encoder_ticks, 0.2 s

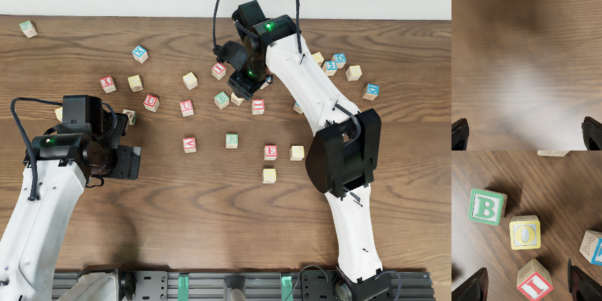R joints 23 140 131 -70 -4 -27, 476 -28 89, 15 14 -98, 78 -62 2, 55. L joints 3 76 53 -54 2 9, 266 260 118, 24 0 -97, -10 -99 -2, 80. Camera 62 34 787, 32 -2 -95, 0 -100 2
2314,3641,3544,1254,1997,1738,55,2084,2910,2656,1439,2066,2152,80

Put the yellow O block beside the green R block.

2321,3651,3560,1270,1999,1729,54,2099,2914,2646,1444,2091,2191,80
